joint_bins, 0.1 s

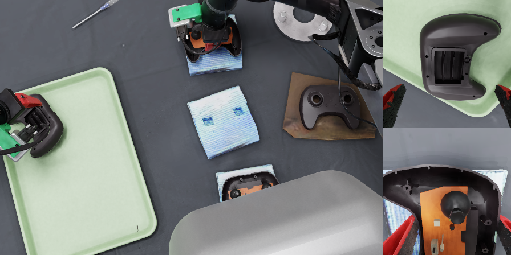R joints 26 172 -129 -6 -70 -36, 571 -98 38, 3 17 -99, 98 -17 0, 69. L joints -27 129 -89 0 62 121, 494 321 86, 11 -29 -95, -35 88 -31, 87. Camera 174 68 1002, 21 -7 -98, -31 -95 0

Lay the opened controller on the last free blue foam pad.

127 127 130 127 129 129 72 128 128 128 128 128 128 230
